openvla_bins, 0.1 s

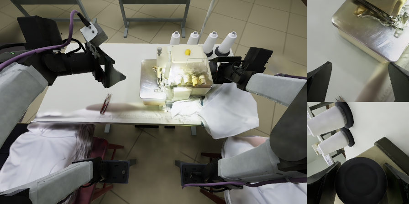R 281 -169 580, -9 -48 87, 1 88 48, 65. L -133 -124 434, 76 -29 58, 56 74 -37, 86. Camera 554, -2 -41 -91

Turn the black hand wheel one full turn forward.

128 129 128 113 129 129 69 128 128 128 128 128 128 254
